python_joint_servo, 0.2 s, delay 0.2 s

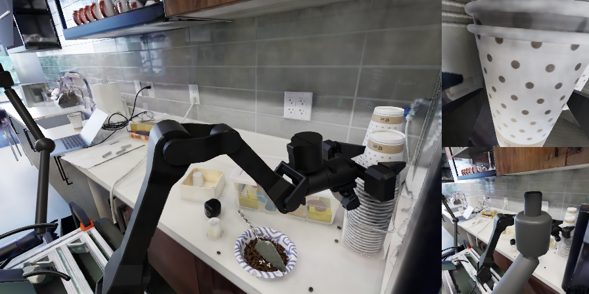R joints -27 117 66 61 10 177, 500 -288 259, 79 -59 16, 61 79 -3, 85. Camera -52 -325 493, 68 62 -40, 66 -75 -6
arm.servo_j([-0.471, 2.048, 1.154, 1.061, 0.173, 3.081])
arm.gripper.move(0.085)

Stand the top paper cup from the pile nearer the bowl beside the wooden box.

arm.servo_j([-0.475, 2.067, 1.182, 1.055, 0.168, 3.080])
arm.gripper.move(0.086)
